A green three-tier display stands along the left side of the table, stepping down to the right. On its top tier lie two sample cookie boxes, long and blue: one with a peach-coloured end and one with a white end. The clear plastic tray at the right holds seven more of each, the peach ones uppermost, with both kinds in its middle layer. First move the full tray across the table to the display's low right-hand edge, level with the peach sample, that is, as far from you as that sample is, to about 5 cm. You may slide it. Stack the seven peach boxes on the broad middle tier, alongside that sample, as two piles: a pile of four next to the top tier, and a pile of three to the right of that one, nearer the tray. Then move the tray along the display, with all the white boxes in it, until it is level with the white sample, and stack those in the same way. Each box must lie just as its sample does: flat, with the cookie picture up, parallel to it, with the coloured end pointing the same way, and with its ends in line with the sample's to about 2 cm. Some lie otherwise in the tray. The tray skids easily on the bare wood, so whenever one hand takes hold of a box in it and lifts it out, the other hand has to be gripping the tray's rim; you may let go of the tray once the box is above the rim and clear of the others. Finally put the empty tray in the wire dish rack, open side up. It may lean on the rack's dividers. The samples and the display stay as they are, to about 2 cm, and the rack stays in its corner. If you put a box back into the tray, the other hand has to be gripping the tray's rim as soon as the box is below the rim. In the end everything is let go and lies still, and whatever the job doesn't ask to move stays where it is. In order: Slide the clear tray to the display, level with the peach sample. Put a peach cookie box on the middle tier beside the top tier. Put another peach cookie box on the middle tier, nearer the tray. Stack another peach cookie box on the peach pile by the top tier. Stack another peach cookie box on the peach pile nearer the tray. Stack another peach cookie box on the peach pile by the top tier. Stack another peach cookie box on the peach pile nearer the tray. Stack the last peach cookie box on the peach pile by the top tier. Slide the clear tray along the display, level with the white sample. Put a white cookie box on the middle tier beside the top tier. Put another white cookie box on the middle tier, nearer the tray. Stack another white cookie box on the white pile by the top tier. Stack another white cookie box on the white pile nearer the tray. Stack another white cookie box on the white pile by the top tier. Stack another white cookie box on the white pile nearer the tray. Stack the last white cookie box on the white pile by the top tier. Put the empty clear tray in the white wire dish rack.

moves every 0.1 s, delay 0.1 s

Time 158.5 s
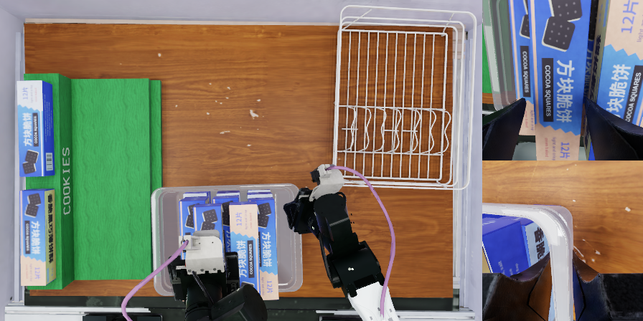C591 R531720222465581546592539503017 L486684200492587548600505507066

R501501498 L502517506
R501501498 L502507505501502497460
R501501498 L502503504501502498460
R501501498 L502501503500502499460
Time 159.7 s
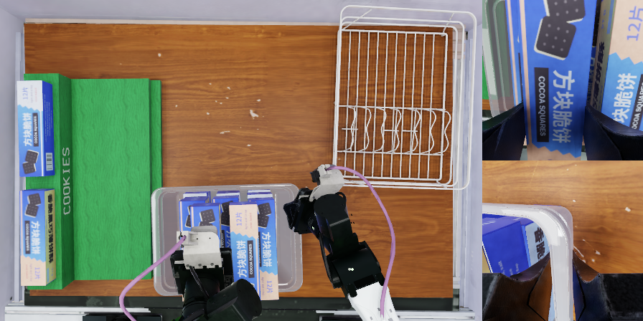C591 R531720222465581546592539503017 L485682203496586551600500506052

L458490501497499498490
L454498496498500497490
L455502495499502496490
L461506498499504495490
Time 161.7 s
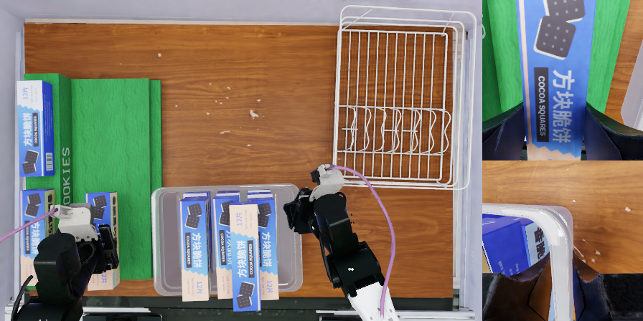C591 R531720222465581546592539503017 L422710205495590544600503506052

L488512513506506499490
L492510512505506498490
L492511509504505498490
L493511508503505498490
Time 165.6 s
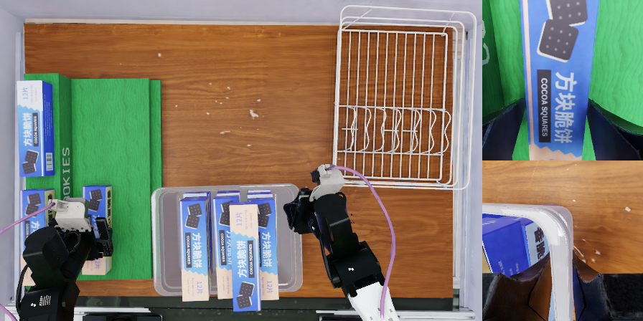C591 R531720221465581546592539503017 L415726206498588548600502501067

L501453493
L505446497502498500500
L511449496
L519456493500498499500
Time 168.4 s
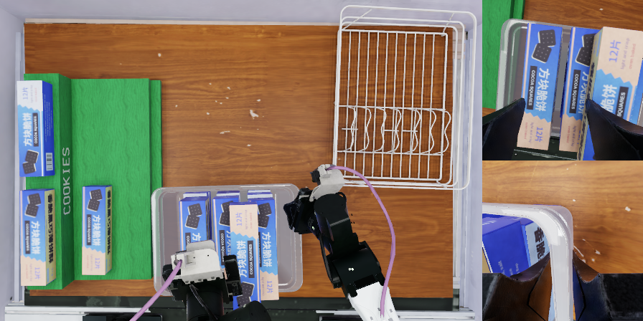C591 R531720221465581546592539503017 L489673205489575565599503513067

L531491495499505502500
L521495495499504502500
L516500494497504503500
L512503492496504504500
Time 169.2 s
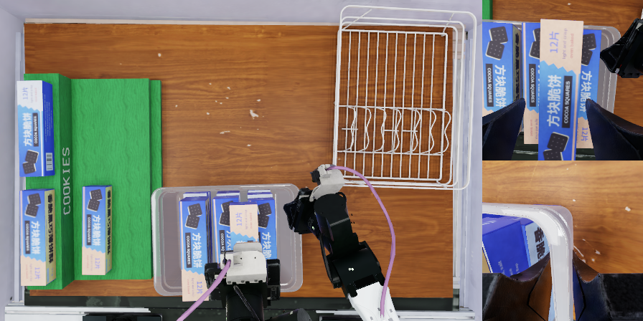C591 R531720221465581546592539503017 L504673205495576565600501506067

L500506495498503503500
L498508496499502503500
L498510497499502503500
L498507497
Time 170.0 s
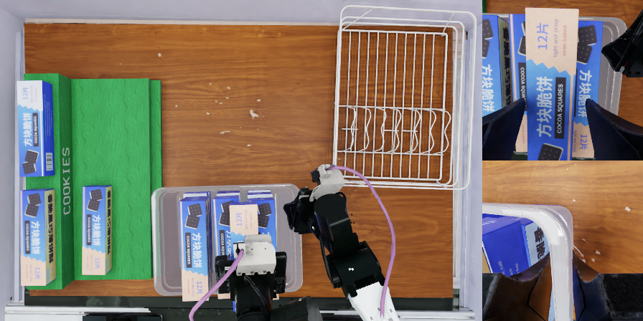C591 R531720221465581546592539503017 L506680205493578563600504506067

L493488495
L493488495
L494489496
L495492497
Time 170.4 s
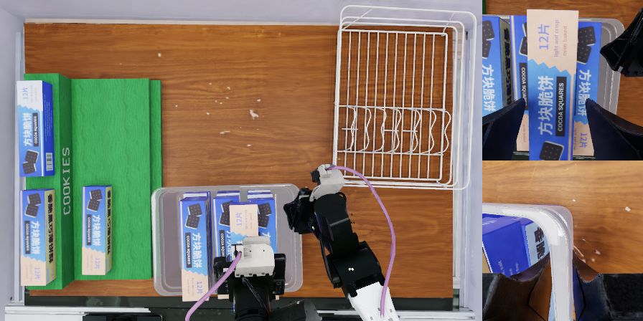C591 R531720221465581546592539503017 L505677205495577564600502505067

L497498498
L499501498
L499502498
L500502499
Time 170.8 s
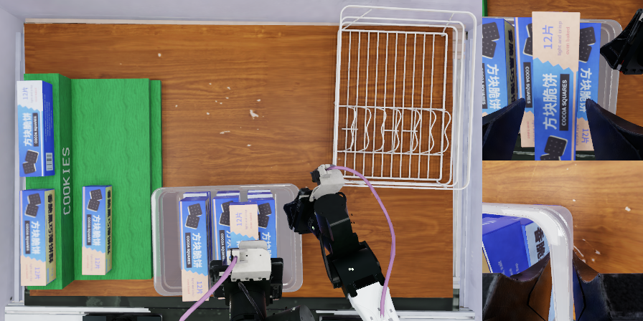C591 R531720221465581546592539503017 L504676204496577564600502504067

hold
L500501501
L501501502
L501501502
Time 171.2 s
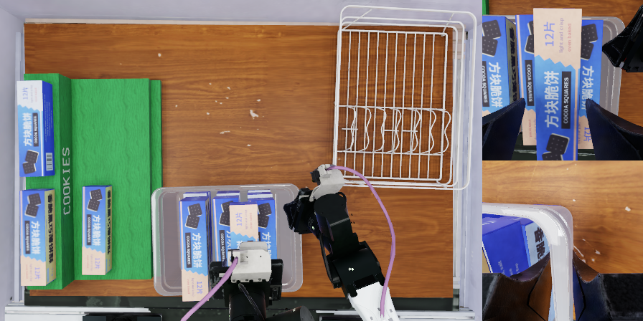C591 R531720221465581546592539503017 L504676203495577563600503504067

L501501502
L501501502
L501501502
L504510504
L507518507
L505527508
L502532508
L500525507
L499512505502500495500
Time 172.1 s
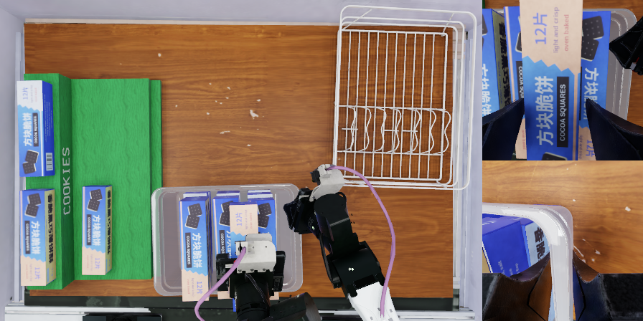C591 R531720221465581546592539503017 L505689204491579561599510503067

L499497505504500493460
L498492505503499493460
L498492504502499495460
L498494504502499496460
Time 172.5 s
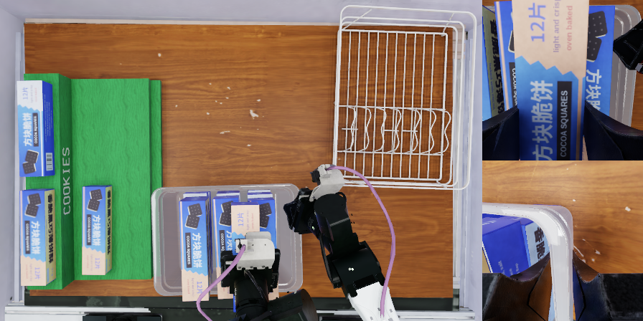C591 R531720221465581546592539503017 L505689204493578563600506503053

L497495504501499497460
L497495504501499497460
L495484502501499497490
L493473499
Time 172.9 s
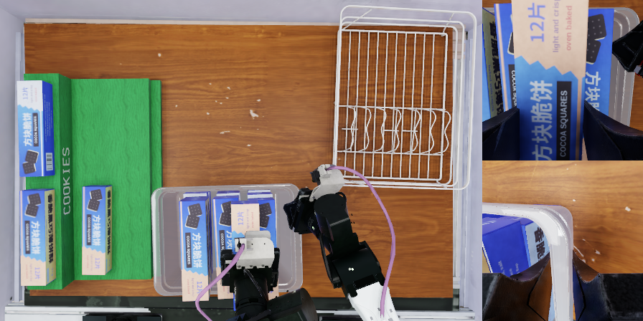C591 R531720221465581546592539503017 L505689205494577563600505504053

L497464503502506499490
L501458507503512501490
L497468509505519505490
L491481508505523508490
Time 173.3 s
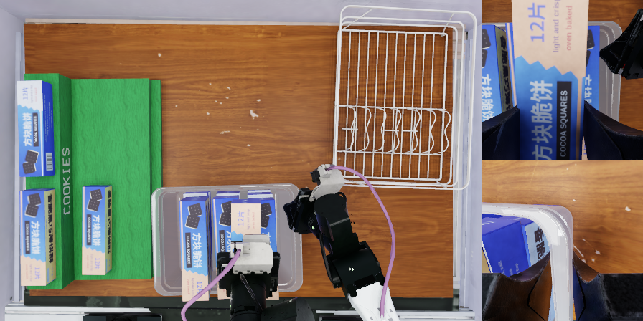C591 R531720221465581546592539503017 L505677207501574567600502497052

R500500499500500500540 L487492507505526510490
R500500500500500500540 L488491507506528508490
R500500500500500500536 L491486510508530505490
R496495506504500502500 L494486511509531504490
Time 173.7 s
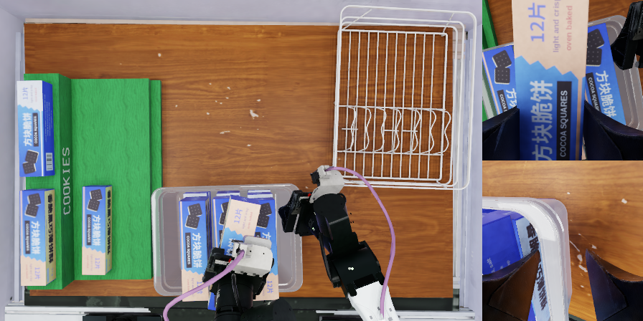C591 R533722219467585541593536501055 L498676208508573568596514474052

R501483506506501503500 L496487512510531504490
R507474502506501503500 L497488512511531504490
R515463499506501503500 L497489513511531504490
R519453494505500502500 L497489513512532504490
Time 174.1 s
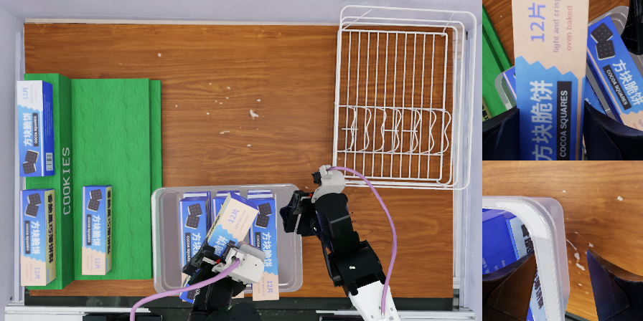C591 R535721219468585543593536500055 L492675210521569569585522452052

R516446495505498503500 L498488514512532503490
R510442498505497504500 L499489513513532503490
R501443501508492509500 L501490512514532502490
R492446500511488515500 L503492511515532502490
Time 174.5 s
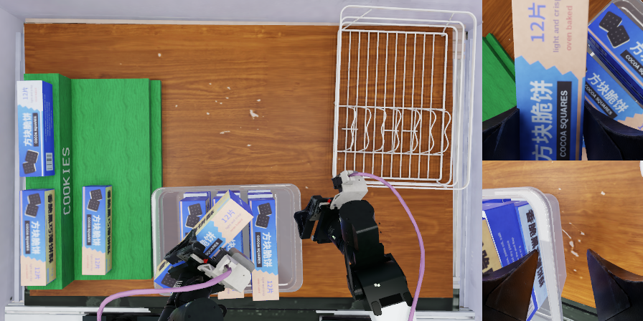C591 R541708219467583546593536500056 L485674213534566567569531434052

R483449496512483519500 L505493511515533502490
R476448496514480522500 L507492511516533501490
R466447496515478523526 L508492511517533501490
R459445497516476524526 L509493510517533501490
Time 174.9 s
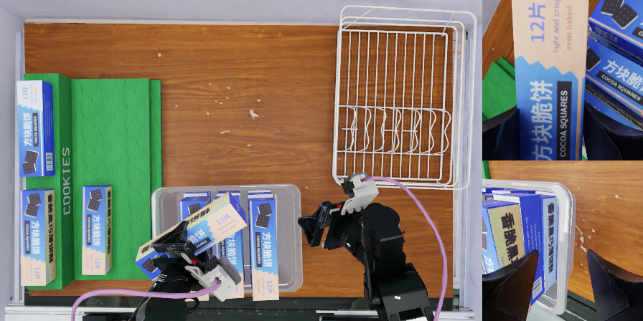C591 R539700217451575545586549513062 L480676215547562563549541423052

R454441499519476525519 L510491509517534500490
R452437500521476526500 L511490509517534500490
R453436498521476527500 L511490508517535500490
R454434496521476527500 L511491507517535500490
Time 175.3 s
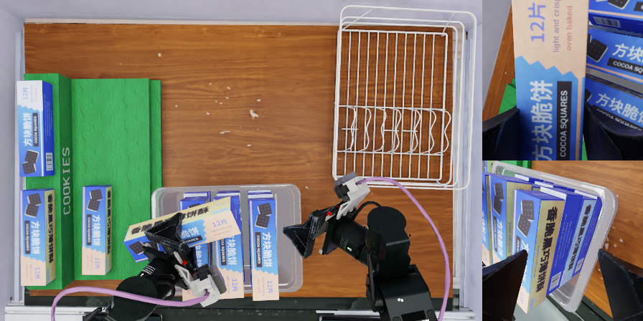C591 R530692218431560541572562531081 L477677218559558556528551419052

R453435492520475527500 L512491506517535500490
R454437489518475526500 L512492505516534499490
R463447489514479521500 L514492503513529498490
R465456490511481518500 L514495503511526498490
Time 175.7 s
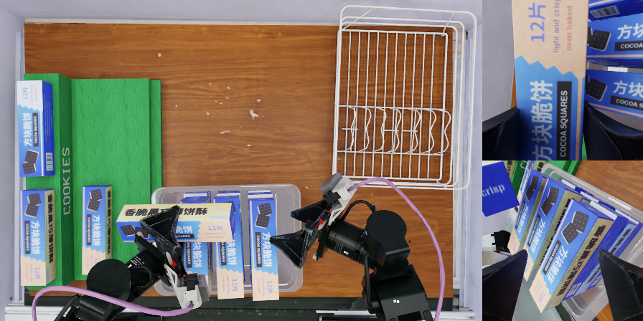C591 R520681217415540534553568551081 L475675220570553548506562422052

R467465492509483515500 L515498502509524498490
R467471492507484514500 L514500503507523499490
R470473492507485513500 L512501503505520499490
R477473494507488511500 L512500501503517498490
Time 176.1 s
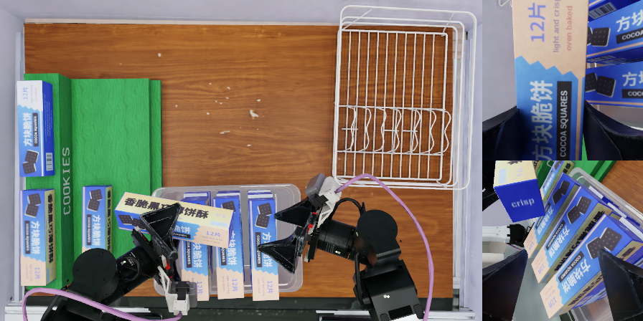C591 R513678216409532525541571558081 L474676221576551540493568427052

R481474495507491509500 L513496500502513497490
R482477496506493508500 L514492499501510496490
R481479496505494507500 L514492500500508495490
R480481497505494506500 L513493500499507495490
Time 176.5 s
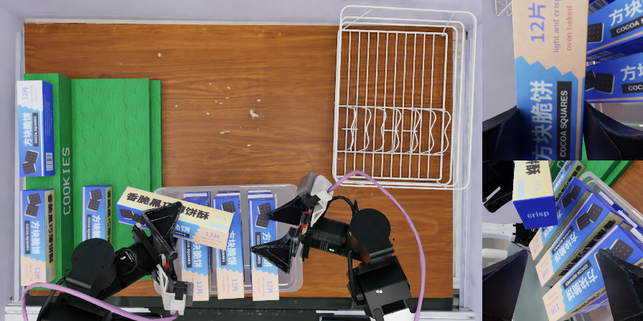C591 R510677216407528523536571561081 L474676221577551537488570429052

R481484497504494506500 L513495500499507495490
R483484498504495505500 L511496500499506496490
R487482498505496505500 L508497499499504496490
R489481498505496505500 L505496499500503497490
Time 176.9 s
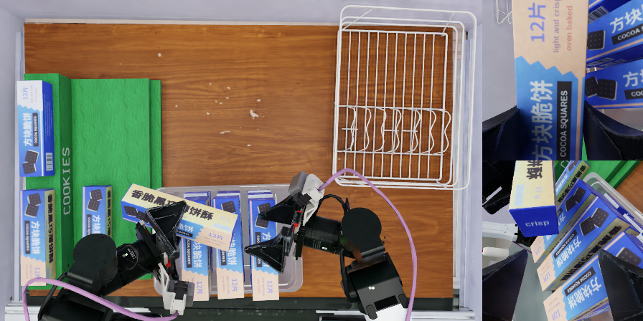C591 R507678216406528520534572561081 L477676222580549533487569429052

R490480498505497505500 L503496499
R491481498505497505500 L501497500
R491481498505497505500
R492483498505497504500 L499500502
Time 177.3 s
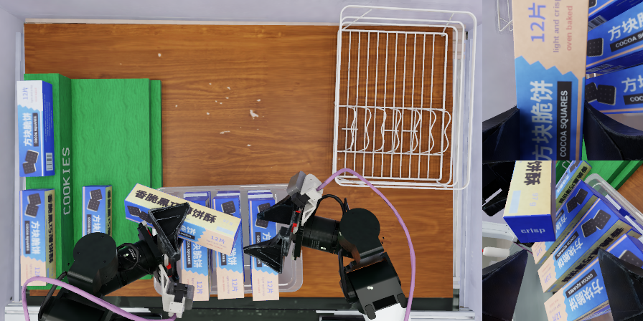C591 R506676216406526520533571562081 L478675221582548531487569429052

R495487498503497503500 L499500502
R498492498502498502500 L499500502
R500498498 L499500502
R500501498 L499501501
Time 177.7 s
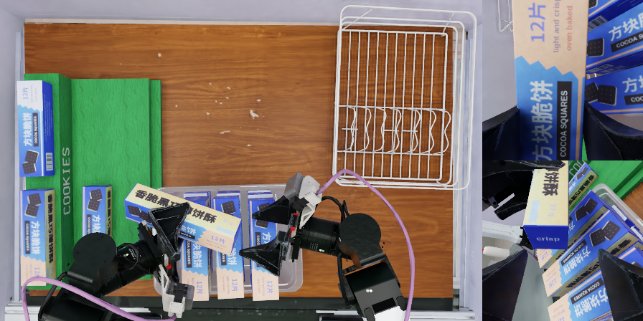C591 R504672216404522520530569566081 L478675221582547531487570429052

R501503498
R501503499 L498501501
R501503499 L498502500
R501503499 L499502500
R501503499
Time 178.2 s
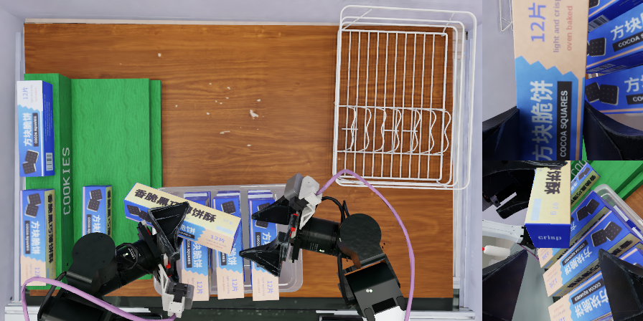C591 R504672216404522519529569566081 L478675222582547532487570430052

R501503499
R501503499
R501503499
R494502499
R488500499
R479500501
R473501506
R473502513
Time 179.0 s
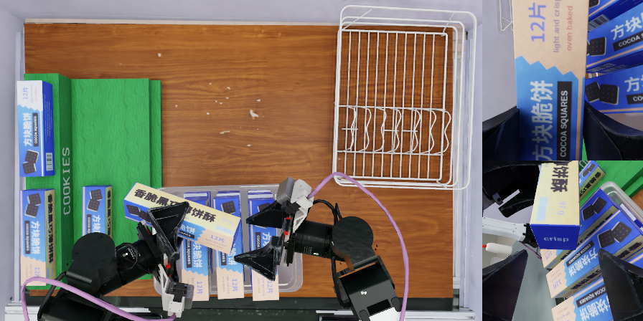C591 R500673213404523515527570566081 L478675222582547532487570430052

R475500517501504500500
R481496516502504500500
R485493515503504501500
R489491513504504501460
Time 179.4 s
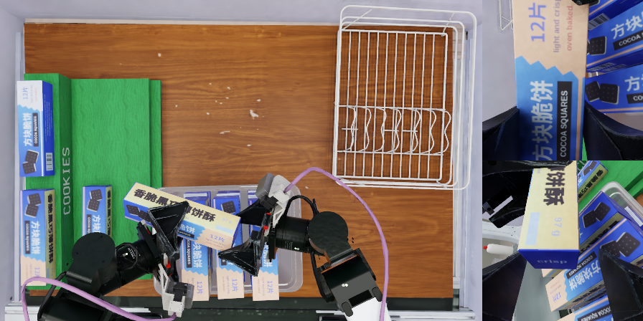C591 R494675215404524515528571564081 L477675222582548532487570429052

R493492512503504501460
R495493511503504501460
R496493511503504501460
R496493511503503501460
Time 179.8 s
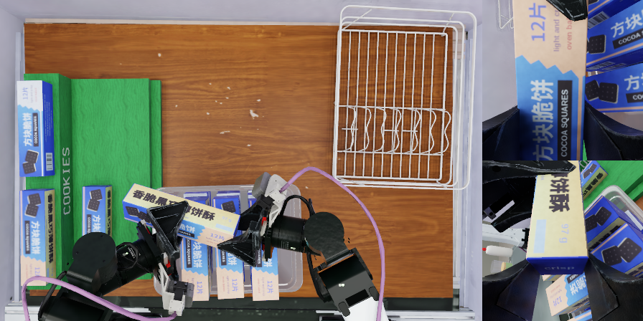C591 R493675215404524516528571564044 L477675222581548533487570429052

R496493511503503501460
R496493510503503501460
R497493509503503501490 L501499498
R498494506502503501490 L502499497499501500534
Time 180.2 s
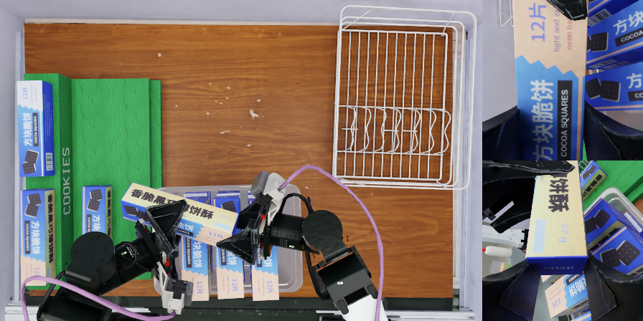C591 R492675216404524516528571565044 L476675223581548534489570429052

R499494506502503501490 L503499497499502500534
R499494505502502501490 L503500496499502500532
R501496500 L502500497
R501498496 L501500498
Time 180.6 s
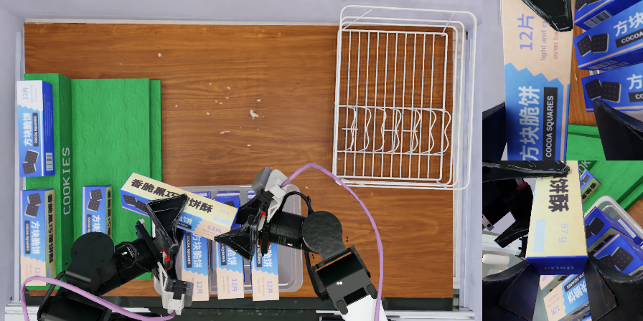C591 R492674219405524521532570564044 L477675222581547534488570430084

R501499496501497501490 L501500498
R501499496 L500500498
R501499496 L498493491
R501500495 L495487485
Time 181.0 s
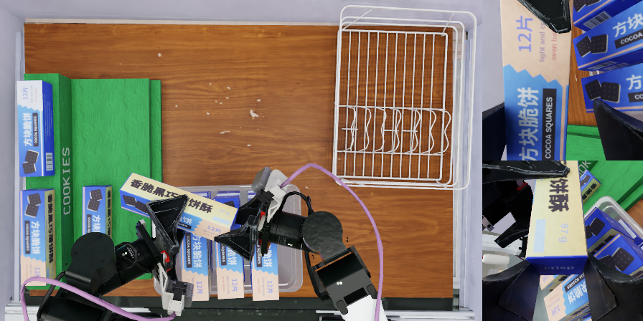C591 R492673218405524520531570564044 L477675222582548533488570429084

R500500496 L492482481500497503500
R500501497 L490478479501494506500
R501502499 L492483485502493506500
R501503500 L489489491502487511500
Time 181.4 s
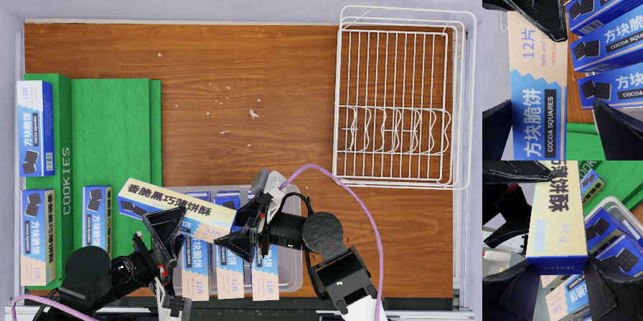C591 R491673218404522518529570566044 L477668216581549533485571431084

R501503499 L485497497501482515500
R501503499497501500490 L483498500501477519500
R501503499495501500490 L480496500502475519500
R501503499494501500490 L478496504502477515500
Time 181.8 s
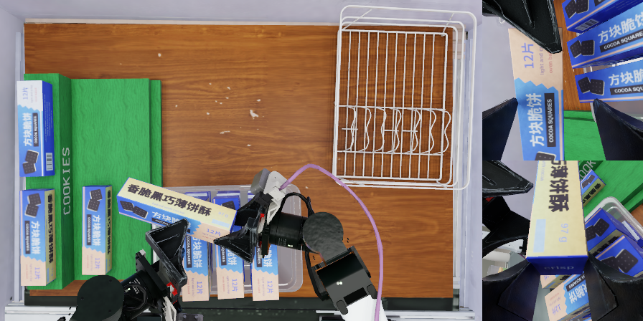C591 R491673218404522518529569566044 L478666212571558540482570431084

R501503498495501500490 L476497505502477514500
R500503498495501500490 L476496506503477514500
R500503498495501500490 L479494505504479514500
R500504498495501500490 L483496506491468498500
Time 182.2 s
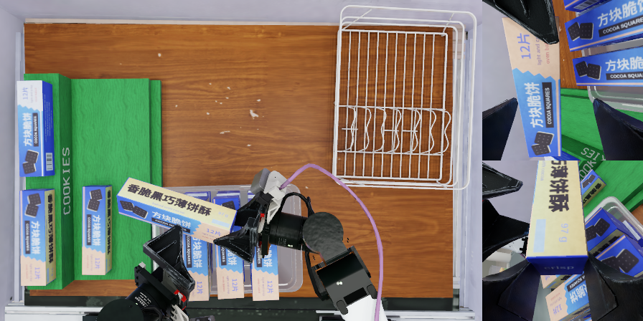C591 R491673218404522518529571565044 L475664210557565550482569430084

R501503499496501500490 L483501510479456482500
R501502499 L486504511468446469500
L489505510464441461500
L489504509461438457500
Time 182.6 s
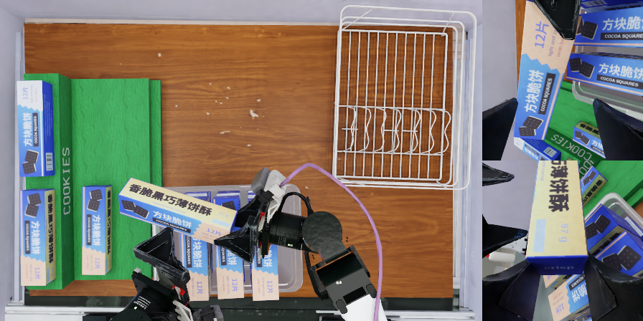C591 R491674217404523518529573562044 L474663211550567554521551417084

L491503507461437454500
L494503506460438452500
L497502505461439451500
L499501506461439451500
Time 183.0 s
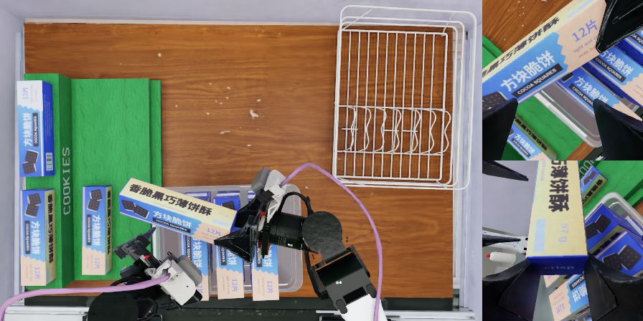C591 R491674217404523518529573562044 L472664211547568556576501435084

L500500507461440451500
L501500507461440450500
L500502507460440450500
L499502507461440451500
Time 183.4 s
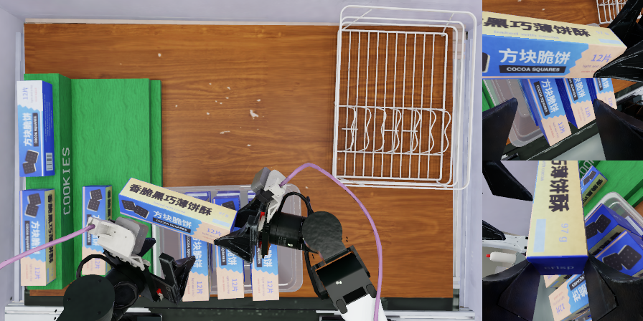C591 R491674217404523518529573562044 L472665211546571554586450492084

L499496509463439451500
L498492511465438451500
L497491512466438451500
L496493515478448468500
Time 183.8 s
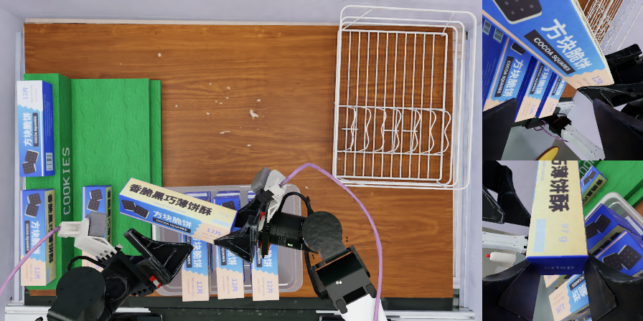C591 R491674217404523518529573562044 L473665210547572551547430555084

L495494517489458486500
L493496519498467502500
L491498518502471511500
L486499520503472516500
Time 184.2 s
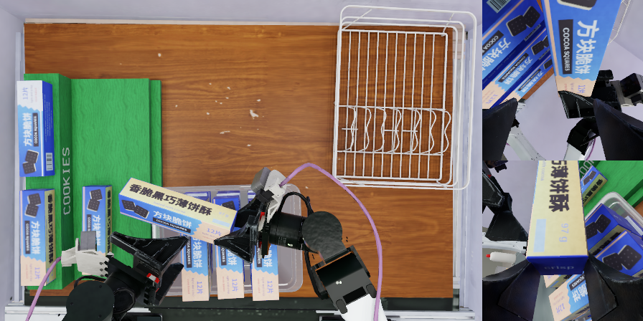C591 R491674217404523518529573562044 L475663210539573556521434572084

L483504521503472520500
L481507520503472522500
L479508517503472523500
L478506515504477518500
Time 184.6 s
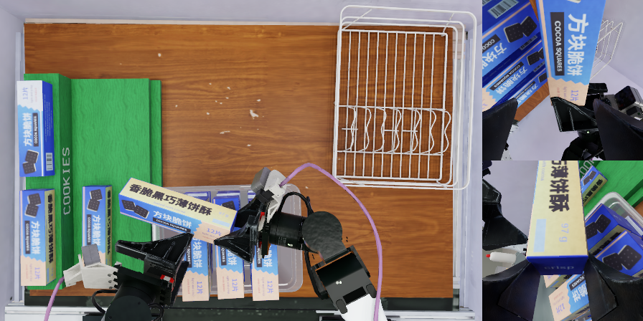C591 R491674217404523518529573562044 L476663212518577561519436574084

L477504514504481513500
L477503513504486509500
L481501512504489507500
L485500512504491506500
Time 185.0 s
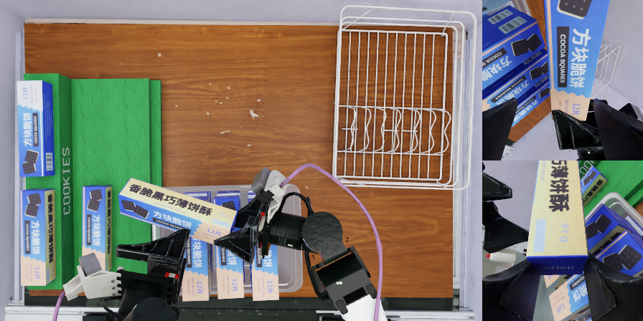C591 R492673217404523518529573562044 L474664213507578563517437576084

L487500511504492505500
L489500510504493505500
L491500508503495504500
L493500506502497503500
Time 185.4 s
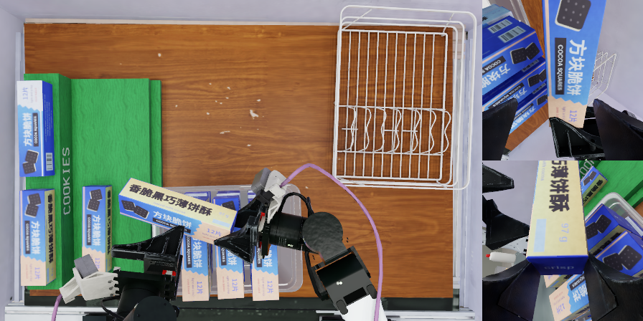C591 R492673217404523518529573562044 L471664215501576565515436575084

L496500504
L498500502
hold
hold
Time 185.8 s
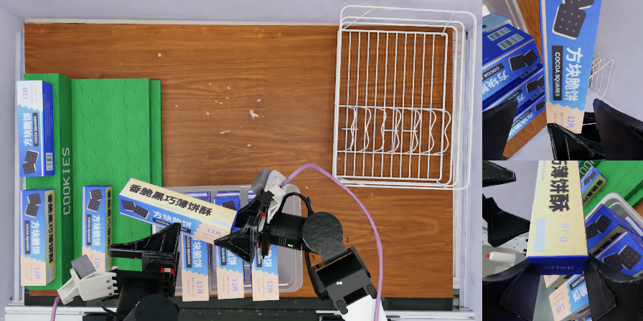C591 R492673217404523518529573562044 L470664215499575566515435575084

hold
L500501508
L499503515
L500509524
L505514528
L509517524501504498500
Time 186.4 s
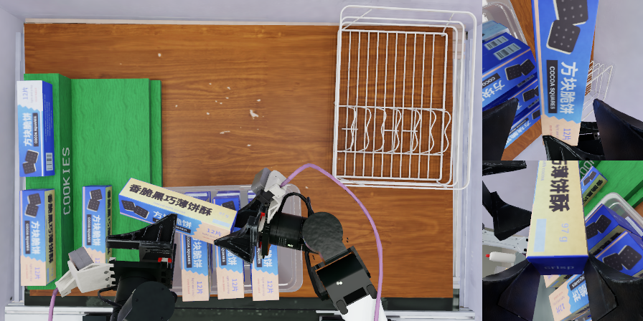C591 R492673217404523518529573562044 L468666221496575566514435575084

L511521518500504498500
L510521511500504498500
L509517508500504498500
L508512505500503498460
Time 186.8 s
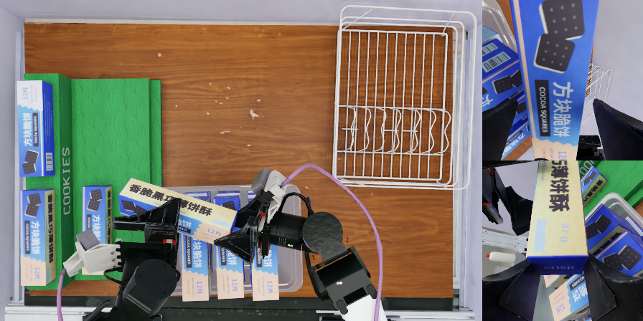C591 R492673217404523518529573562044 L470671225497575566515435574084

L506507503500503498460
L505505501499503498460
L505505500499503499460
L505505500499503498460
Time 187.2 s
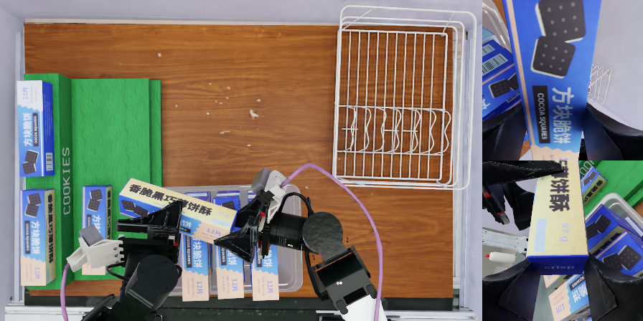C591 R492673217404523518529573562044 L470672226497574567515434574053

L505505500499502498460
R500501500500499500531 L505505499499502498490
R500500499500499500531 L504504498
R499499499500499500530 L504503498
